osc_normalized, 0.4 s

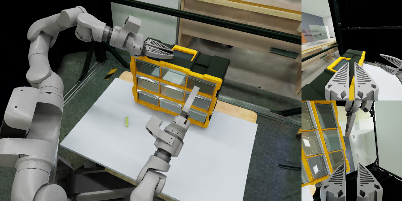R 517 82 305, 58 75 30, -3 -36 93, 47. L 462 270 348, 93 -18 -33, -20 -98 -2, 18. Camera 283 -462 897, 9 66 -74, 99 -14 0

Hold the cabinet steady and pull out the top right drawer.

[0.040, 0.101, -0.035, -0.060, -0.078, 0.059, 0.22, 0.031, 0.009, -0.018, -0.010, 0.005, 0.000, 0.70]
